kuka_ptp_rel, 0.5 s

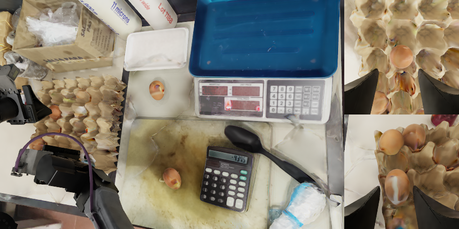R joints 62 147 117 15 -19 -5, 285 413 103, 14 96 -25, 99 -15 0, 46. L joints 33 124 114 -54 15 28, 432 476 137, 50 2 -87, 3 -100 -1, 57. Camera 290 -200 744, 19 38 -90, 8 -92 -37

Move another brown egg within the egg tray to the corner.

R: PTP_REL {A1 -0.22, A2 -1.28, A3 2.37, A4 -1.94, A5 -0.70, A6 0.59}
R: GRIP(45.0)
L: GRIP(57.6)
